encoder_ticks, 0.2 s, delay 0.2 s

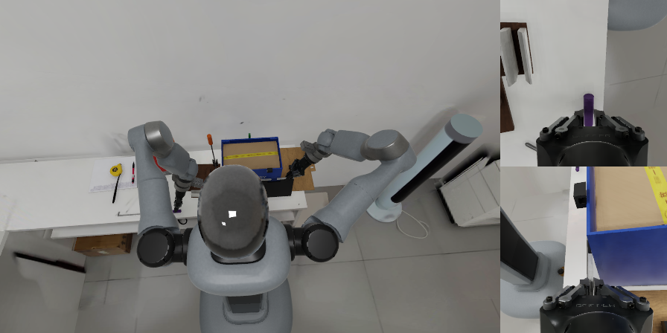R joints -134 -45 54 87 65 8 -51, 403 -223 156, -17 56 -81, 98 3 -18, 8. L joints 147 77 -38 -90 -69 27 35, 319 337 20, -31 35 -89, -95 -2 32, 17. Camera -182 -24 1323, 49 -2 -87, -4 -100 0
518,1536,2663,3041,2793,2144,1462,8,3722,2923,1620,1024,1267,2354,2450,17

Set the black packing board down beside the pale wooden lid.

500,1529,2668,3028,2795,2152,1467,0,3722,2923,1620,1024,1267,2354,2450,0
